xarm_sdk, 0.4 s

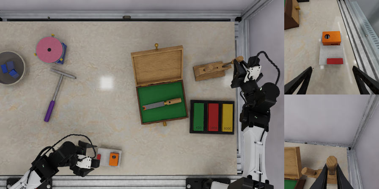R 526 -465 229, 91 23 -35, 21 -97 -11, 20. L 136 109 62, -8 -70 -71, -99 12 0, 95. Camera 355 -94 1230, 5 -1 -100, 0 -100 1
right.set_servo_cartesian([525.9, -464.6, 228.8, -163.0, -68.8, -4.0])
right.set_gripper_position(175)
left.set_servo_cartesian([135.5, 109.0, 62.4, 179.9, -44.7, -96.6])
left.set_gripper_position(839)

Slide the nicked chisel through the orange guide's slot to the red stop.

right.set_servo_cartesian([520.2, -455.5, 216.8, -175.5, -70.1, 6.7])
right.set_gripper_position(0)
left.set_servo_cartesian([134.5, 96.1, 48.4, 179.8, -44.6, -96.7])
left.set_gripper_position(850)
